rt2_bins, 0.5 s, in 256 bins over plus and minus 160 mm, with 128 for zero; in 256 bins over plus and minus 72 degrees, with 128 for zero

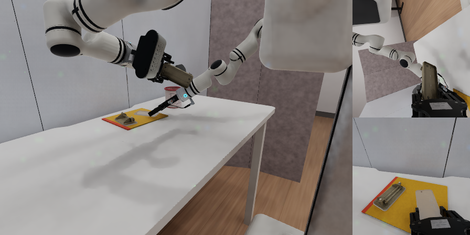R 505 -13 23, 78 27 -56, 32 -95 0, 53. L 332 109 219, 7 -96 -27, 21 28 -94, 47. Camera -87 619 287, 57 -76 -32, -80 -60 0

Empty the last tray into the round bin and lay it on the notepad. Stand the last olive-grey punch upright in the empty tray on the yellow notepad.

0 128 129 124 128 128 128 200 128 128 128 128 128 128 241
